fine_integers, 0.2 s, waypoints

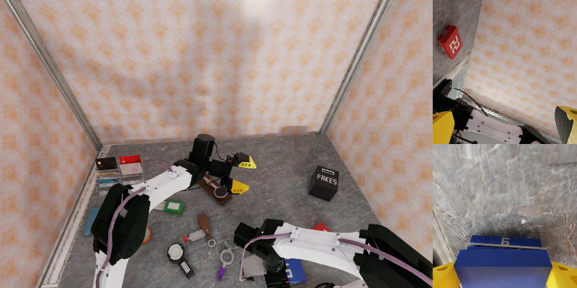R 117 -180 33, -8 -24 -97, 100 5 -9, 64. L 357 -118 215, -25 -95 -16, 35 -25 90, 78. Camera -49 8 800, 69 -3 -72, -6 -100 -1
11748,-17956,3325,20715,21902,-3406,6415,35727,-11762,21506,17530,1373,-4964,7809

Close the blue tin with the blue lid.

11443,-18358,3611,20628,21836,-3874,5884,35724,-11762,21509,17529,1371,-4965,7834
